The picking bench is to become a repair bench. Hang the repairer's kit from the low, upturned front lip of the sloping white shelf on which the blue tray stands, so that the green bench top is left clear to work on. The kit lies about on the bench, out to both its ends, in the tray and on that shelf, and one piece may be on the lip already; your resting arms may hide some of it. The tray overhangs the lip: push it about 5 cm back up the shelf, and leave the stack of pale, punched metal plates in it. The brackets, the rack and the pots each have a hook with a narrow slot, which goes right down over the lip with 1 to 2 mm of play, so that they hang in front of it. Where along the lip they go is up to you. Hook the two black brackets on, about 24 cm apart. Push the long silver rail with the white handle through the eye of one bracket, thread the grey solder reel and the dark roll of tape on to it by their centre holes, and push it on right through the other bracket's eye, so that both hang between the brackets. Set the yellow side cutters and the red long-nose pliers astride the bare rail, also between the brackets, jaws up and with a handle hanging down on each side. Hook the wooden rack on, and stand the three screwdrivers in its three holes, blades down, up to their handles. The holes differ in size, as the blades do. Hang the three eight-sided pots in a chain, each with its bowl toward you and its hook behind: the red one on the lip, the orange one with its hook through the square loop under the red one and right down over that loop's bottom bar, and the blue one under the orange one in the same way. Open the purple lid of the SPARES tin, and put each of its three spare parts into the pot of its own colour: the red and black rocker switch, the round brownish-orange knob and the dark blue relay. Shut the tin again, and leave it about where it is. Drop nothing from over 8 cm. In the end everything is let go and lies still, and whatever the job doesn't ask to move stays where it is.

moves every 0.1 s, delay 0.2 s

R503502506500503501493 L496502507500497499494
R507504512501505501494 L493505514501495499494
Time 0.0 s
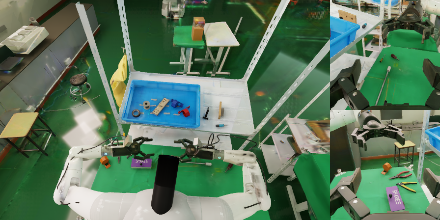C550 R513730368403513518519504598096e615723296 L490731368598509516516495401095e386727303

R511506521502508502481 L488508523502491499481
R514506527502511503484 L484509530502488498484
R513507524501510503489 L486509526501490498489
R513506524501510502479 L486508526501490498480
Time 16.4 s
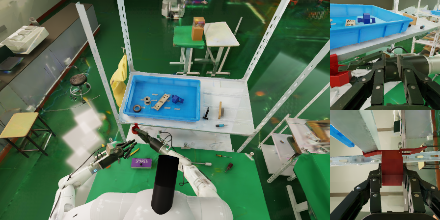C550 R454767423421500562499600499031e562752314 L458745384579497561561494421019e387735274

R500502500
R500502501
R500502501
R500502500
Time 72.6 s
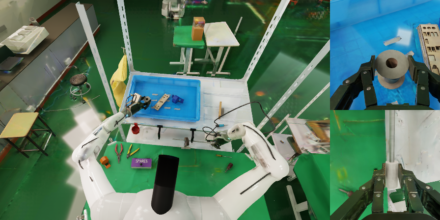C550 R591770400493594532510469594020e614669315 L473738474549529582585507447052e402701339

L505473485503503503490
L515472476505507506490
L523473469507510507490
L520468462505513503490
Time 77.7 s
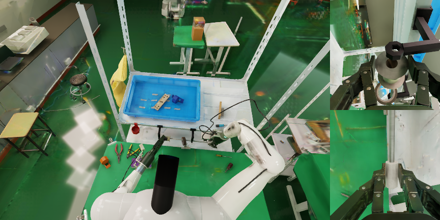C550 R583771401492595529510472595020e610667320 L505769410556484581496402483052e423761287

R481500502
R485500501
R487500501499500501490
R489500501
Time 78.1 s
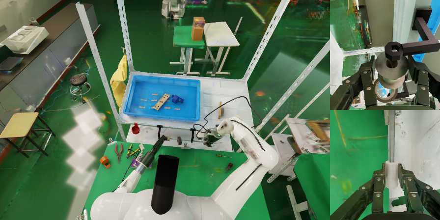C550 R576771401492596527510473596020e606666324 L505769410556484581496402483052e423761287

R489500501
R489500501
R491500502499499500490
R491500502
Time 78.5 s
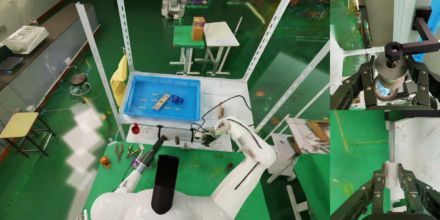C550 R573771402492596527511474596020e604666326 L505769410556484581496402483052e423761287

R490500501
R492500501
R495500501
R497500500
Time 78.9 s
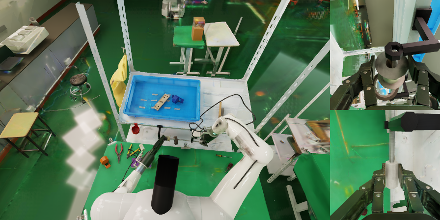C550 R570771402493596525510475596020e602665328 L505769410556484581496402483052e423761287

R498500500
R498500500
R498500501
R498500501
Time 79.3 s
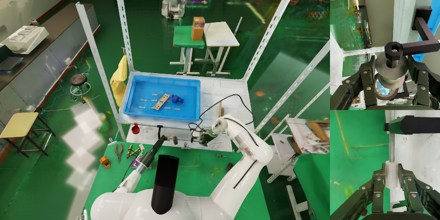C550 R570771402492596526510475596020e602665328 L505769410556484581496402483052e423761287

R498500500
R498500500
R498500500
R499499500500501500490
R500498500
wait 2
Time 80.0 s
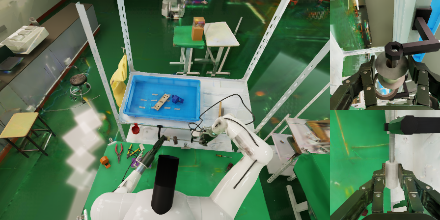C550 R570771402493596525511475596020e602665328 L505769410556484581496402483052e423761287

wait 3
R498500501
R496501501
R495501501500501499490
R494502501
R493501501
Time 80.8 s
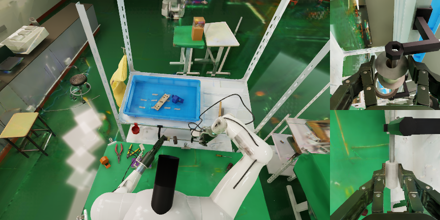C550 R569771402493596525512476596020e601665328 L505770410556484581496402483052e423761287

R493501501
R492501501
R492501502
R491501502499499500490
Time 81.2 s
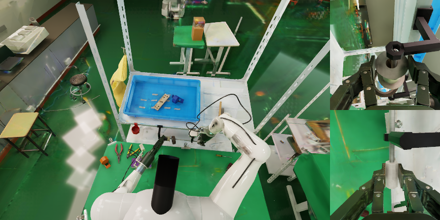C550 R566771402494597525511475596020e599664330 L505770410556484581496402483052e423761287

R491501501
R491502501
R493502501
R493501501
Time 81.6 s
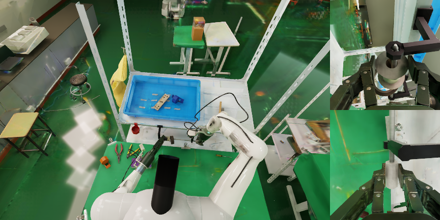C550 R563771403494597524511476597020e597664332 L505770410556484581496402483052e423761287

R492501501499500501490
R493501501
R494501500
R496501500
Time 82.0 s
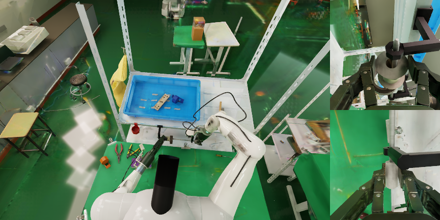C550 R561771403493597524511477597020e595664333 L505770410556484581496402483052e423761287

R497501501
R498501501
hold
hold
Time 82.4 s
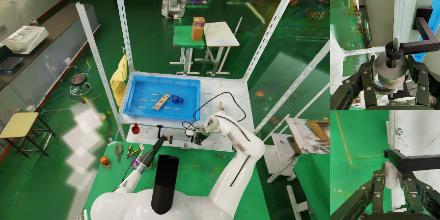C550 R561771403493597524511477597020e595664333 L505770410556484581496402483052e423761287

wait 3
R499501500500500500514 L500500500500500500518
R499501500500500500513 L500500500500500500518
R498501500500500500511 L500500500500500500516
L500501500500500500505
hold
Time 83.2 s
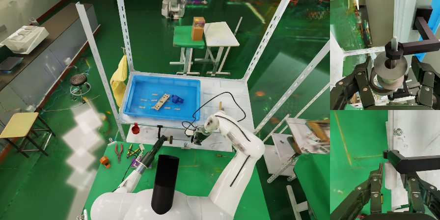C550 R560771404493597524511477597031e595664333 L505770410556484581496402483068e423761287

hold
hold
R501499499 L499501500500500500505
R501496498 L499501499500500500505
R503488494 L498501493
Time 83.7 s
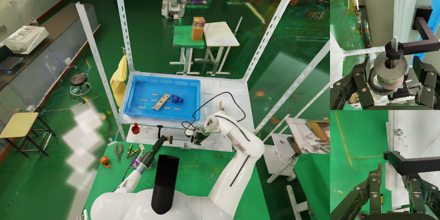C550 R560771403493597524511477597032e595663333 L505770410556484581496402483070e423761287

R504481490 L496503486
R504477482499501502500 L491505478500500501500
R503476475497502503500 L488506473501500502500
R502482464494504507500 L484508476504502511489
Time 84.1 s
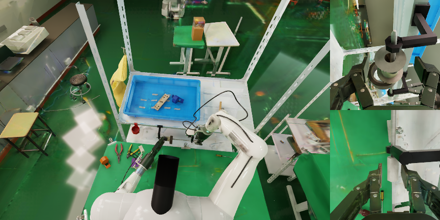C550 R561764399493597523511478597032e597660329 L503770405556484581496402483073e421760284

R500489456491505511500 L481509481508504518489
R501496462491505510500 L473510490513506528477
R499498472494504508500 L471513494515508535483
R499499486497502504500 L468511498517509537483
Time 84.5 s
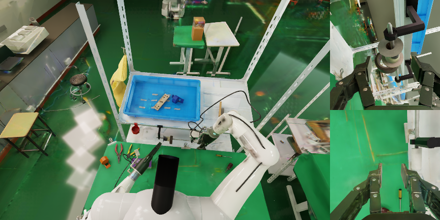C550 R562759384482597514519489598032e603659323 L496774397564489576519406471058e411755281

R500499495e500494496 L468512497518510537491
Re497492498 L468514497518511537495
L468514497517512537500
L467513497517514537500
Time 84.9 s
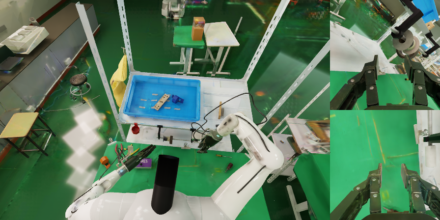C550 R561759381479597512521492597032e606659320 L484780396575506566554438443042e395742288

L467513497517515537500
L466513498517516536500
L466514498516518536500
Re498493498 L465513498515519535500
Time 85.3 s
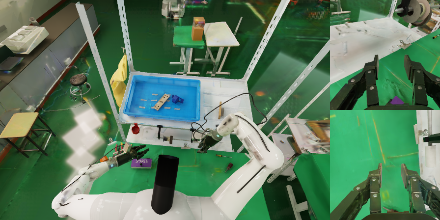C550 R561759381479597512521493597032e605658320 L471786395579530554559487420042e384728295

Re497492498 L464513498515520534500
L465512497514523534500
L464513497513524534500
L463512499513525532500
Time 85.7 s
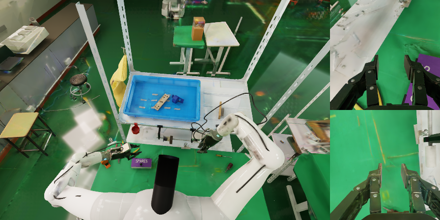C550 R561759381479597512521493597032e605656320 L457792393572557540528529409042e381716303

L464513498511526531500
L465513498509527531500
L465512499508528530500
L466511498507529529500
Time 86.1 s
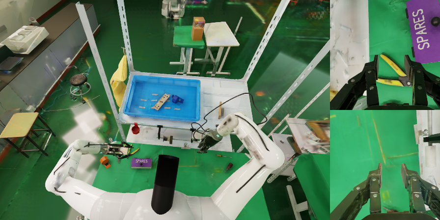C550 R561759381479597512521493597032e605656320 L441797393553580529475547415042e383709314

L466512498505530529500
Re497494499 L466512498503532528500
Re497493498 L467511499502532527500
L467511499500530525500
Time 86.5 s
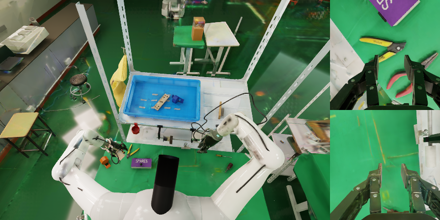C550 R561759381479597512521493598032e604656320 L426802393527595518425533443042e388704324

L469510499499530524500
L477507500499521517500
L485504500499514511500
L492502500499507505500e503493504
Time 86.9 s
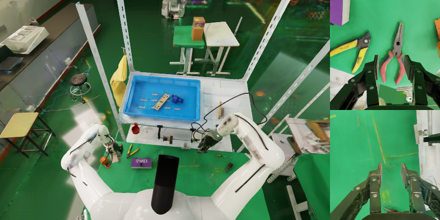C550 R561759381479597512521493597032e604654319 L415806394502599513403505478042e395701333

L498500501e500493502
L500499502
hold
hold
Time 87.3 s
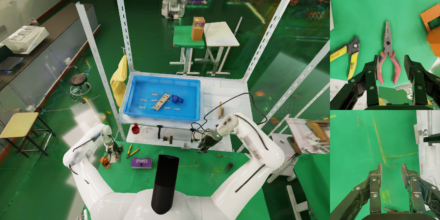C550 R561759381479597512521493597032e604654319 L412806394498599512401500484042e396700334

hold
L502506501
L502512502501500500500
L501519501
L500521501501501501500
L500519501
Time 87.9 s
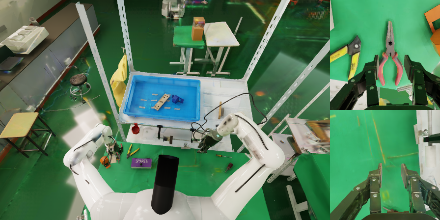C550 R561759381479597512521493597032e604654319 L413810394499599513401501484042e396701334

L500511500
L499508501
L498509501
L498510500
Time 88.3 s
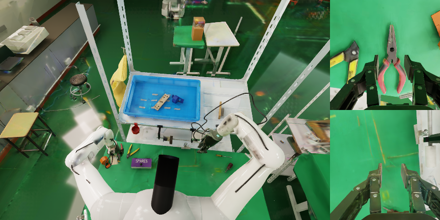C550 R561759381479597512521493597032e604654319 L414815395498599514401501485042e397704334

L499509500
L499508500
L499508500
L498508500
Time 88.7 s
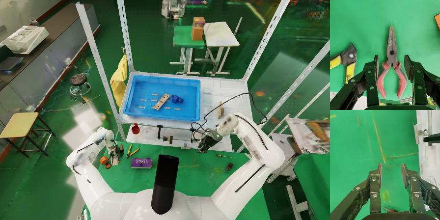C550 R561759381479597512521493597032e604654319 L414819395498599514401501485042e398706334

L499506500
L499503500500500500460
L499501500500500500460
L499500499500500500471
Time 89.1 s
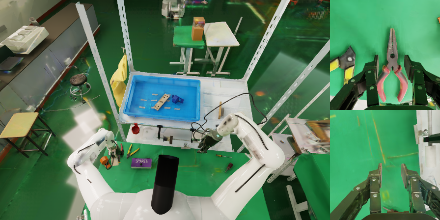C550 R561759381479597512521493597032e604654319 L414821395498599514401500485029e398707334

L499500499500500500480
L499501499500500500480
L499501499500500500480
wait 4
L499495498
L499489497
L504477497500499499490
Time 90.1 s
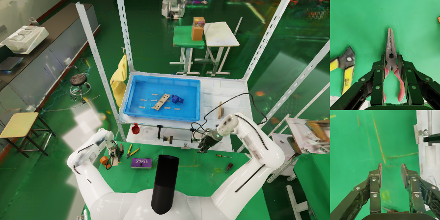C550 R561759381479597512521493597032e604654319 L413821395498599513401500485021e397706334

L510468496500498497490
L525460495499494491490
L536458494499491486490
L548456495499490482490
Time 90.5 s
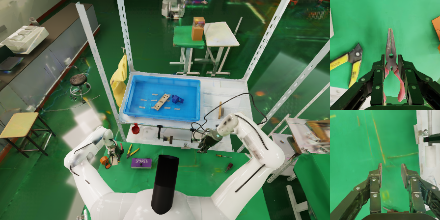C550 R561759381479597512521493597032e604654319 L418810392503599512402505481021e395702333

L553456493498490480490
L556455493497491479490e492484494
L555455493497491479490e492485492
L555455494497492479490
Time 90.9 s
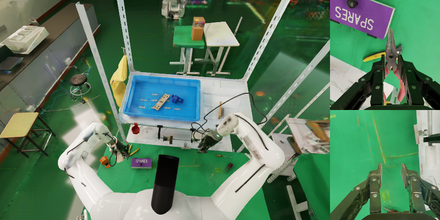C550 R561759381479597512521493597032e604654319 L439793387529595510411530467021e392697330

L556455494497493478490
L556454494497494477490
L555455493497495477490
L553454494496495477490
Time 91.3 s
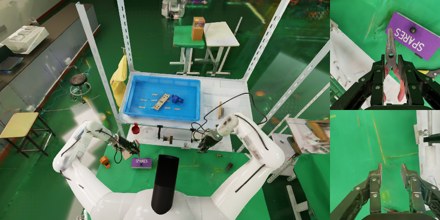C550 R561759381479597512521493597032e604654319 L462776383556583509428553456021e389695327

L552452494496496477490
L544446497498496478490e493504489
L537440500499495479490e491503486
L532437503499494479490
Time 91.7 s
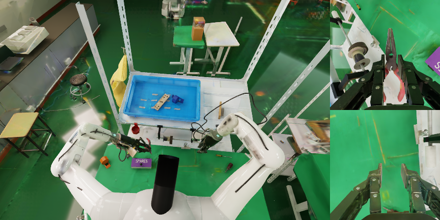C550 R561759381479597512521493597032e604654319 L482757380578562508451570448021e387699324

L530437504499495479490
L535454511493493481490
L543470517486492482490
L554491522478491484490
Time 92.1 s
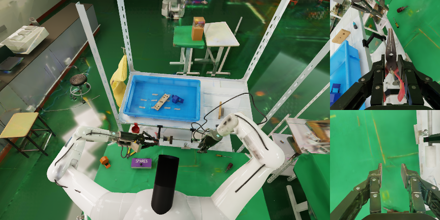C550 R561759381479597512521493597032e604654319 L496734382592538514477577440021e386702322

L560504526472490485490
L563511528470490486490
L563510529469489485490
L560509528470488486490
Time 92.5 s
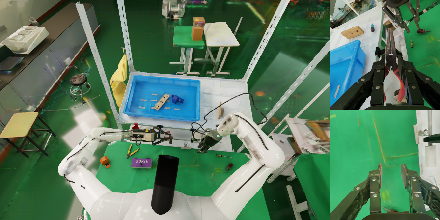C550 R561759381479597512521493597032e604654319 L519735391596524516502550413021e394709329

L557510526470489487490
L543506519479492491490
L530503513486495494490
L514499506494497496490e511507504
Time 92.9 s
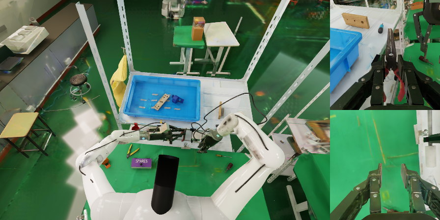C550 R561759381479597512521493597032e604654319 L541739401596517523522509403021e405715337

L505498502e504506500
L501498500
L501497501
L501497501
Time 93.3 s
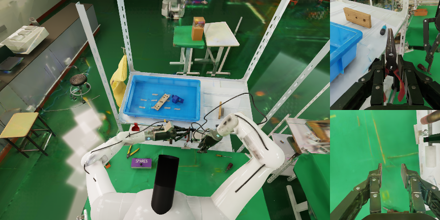C550 R561759381479597512521493597032e604654319 L545740402596516525525503403021e409718339

L501497500
L501497500
L501497500
L501497500
L501497500
L500497501
L500498501
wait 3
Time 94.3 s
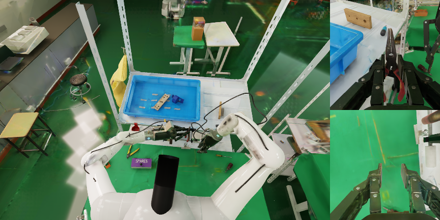C550 R561759381479597512521493597032e604654319 L545739402596515525525503403021e409718339

L500502500500501500490
L500506500
L500514499500501501490
L501521498
L500525499
L500528499
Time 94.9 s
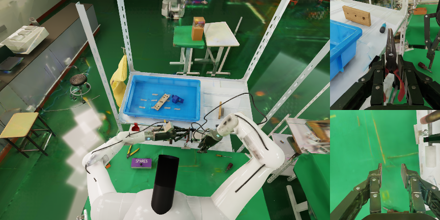C550 R561759381479597512521493597032e604654319 L544744402596516524523505403021e411720339

L500517498
L501514498
L501514499
L500518499
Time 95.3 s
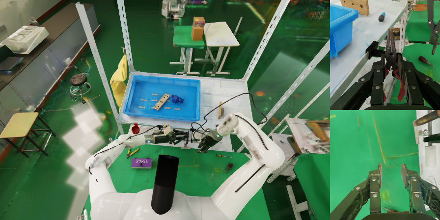C550 R561759381479597512521493597032e604654319 L544752402596516524523505403021e413725337

L500508499
L500506499
L501507499
L501509499
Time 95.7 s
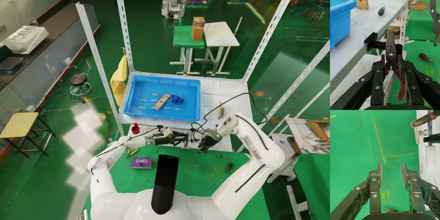C550 R561759381479597512521493597032e604654319 L544757402596516524523505403021e415728336

L501506499
L500506499
L500507499
L501504499
